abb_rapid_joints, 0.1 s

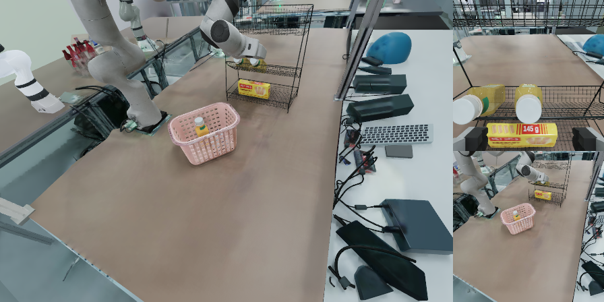R joints -17 12 41 -125 68 139 -71, 524 309 293, 6 80 -60, 100 -8 0, 72. Camera 855 -548 655, -36 56 -75, 90 42 -12
MoveAbsJ [-17.4,12.3,41.4,-124.6,68.2,138.6,-71.0], vmax, fine, tool0;
g_MoveTo 72.0;

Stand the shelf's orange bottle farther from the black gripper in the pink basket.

MoveAbsJ [-16.8,13.1,41.5,-124.2,67.8,139.6,-71.2], vmax, fine, tool0;
g_MoveTo 66.8;
